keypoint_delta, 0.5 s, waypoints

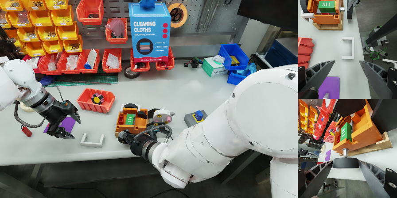R -93 601 342, -61 52 60, 63 77 -4, 64. L -300 566 367, 34 94 -3, -7 0 -100, 64. Camera 658, 0 73 69, 100 0 0

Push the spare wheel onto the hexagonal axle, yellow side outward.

R500500512526532499474468501 L500500499499499505499499496
